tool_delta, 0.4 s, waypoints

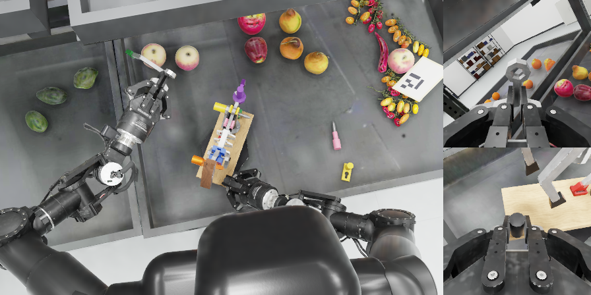R 20 1206 180, -68 62 40, 51 0 86, 21. L -142 917 391, 45 1 89, 72 59 -37, 10. Camera 1314, 0 97 23, 100 0 0

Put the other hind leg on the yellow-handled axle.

R525482532507500495489 L500500500500500500490
